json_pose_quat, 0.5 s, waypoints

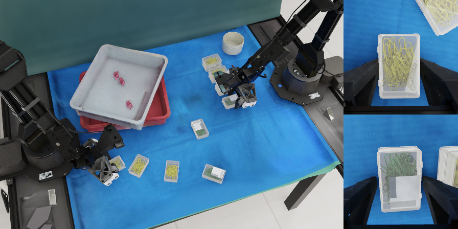R 10 -205 16, 10 19 -98, 99 2 11, 51. L -108 282 17, 11 -46 -88, -97 -24 0, 41. Camera -646 269 1039, 54 -19 -82, -32 -95 1
{"right": {"position": [0.010, -0.205, 0.016], "rotation": [0.031, -0.692, -0.714, -0.104], "gripper": 0.051}, "left": {"position": [-0.108, 0.282, 0.017], "rotation": [0.151, 0.765, -0.597, 0.190], "gripper": 0.041}}

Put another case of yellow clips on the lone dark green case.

{"right": {"position": [0.010, -0.205, 0.020], "rotation": [0.026, -0.695, -0.712, -0.099], "gripper": 0.049}, "left": {"rotation": [0.150, 0.769, -0.593, 0.188], "gripper": 0.033}}
